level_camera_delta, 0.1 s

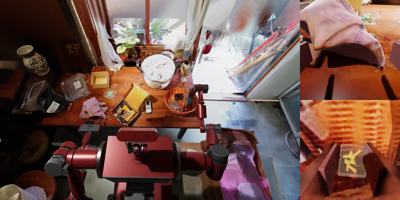R 352 1328 743, -4 100 6, 21 -5 98, 29. L -452 1267 557, 2 37 93, 100 -3 -1, 92. Camera 1350, 1 86 51, 100 -1 0

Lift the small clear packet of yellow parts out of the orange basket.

R500500500500500500501 L500500500500500500500
